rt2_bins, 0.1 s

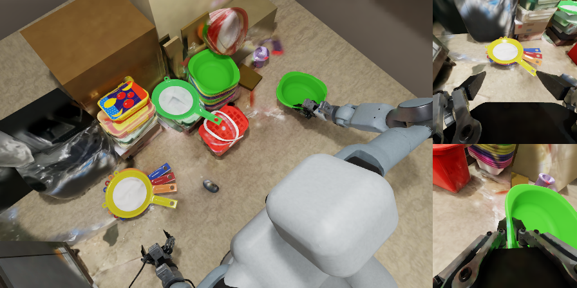R 341 -572 145, 73 9 -68, 36 -89 27, 13. L 297 341 228, 81 -7 -58, -8 -100 0, 101. Camera 107 162 1449, 25 -22 -94, -66 -75 0

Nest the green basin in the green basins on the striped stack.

0 128 130 128 128 128 128 255 128 128 128 128 128 128 0
